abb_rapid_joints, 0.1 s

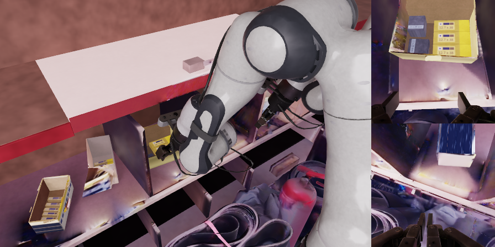R joints 19 3 11 -157 20 182 -7, 441 -27 219, 34 19 -92, 31 -95 -8, 7. L joints 10 23 -6 -144 -6 191 18, 565 298 150, 43 1 -90, -11 -99 -6, 88. Camera -31 690 875, 62 -47 -63, -61 -80 0
T_ROB_R: MoveAbsJ [19.1,2.5,11.0,-157.1,19.7,181.9,-7.4], vmax, fine, tool0;
T_ROB_R: g_MoveTo 7.4;
T_ROB_L: MoveAbsJ [9.8,23.3,-5.9,-143.6,-6.0,191.5,17.8], vmax, fine, tool0;
T_ROB_L: g_MoveTo 87.8;

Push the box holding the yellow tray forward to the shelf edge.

T_ROB_R: MoveAbsJ [25.8,18.0,3.3,-146.8,20.6,191.1,-7.1], vmax, fine, tool0;
T_ROB_R: g_MoveTo 7.9;
T_ROB_L: MoveAbsJ [14.8,36.3,-10.5,-133.1,-3.4,201.7,19.6], vmax, fine, tool0;
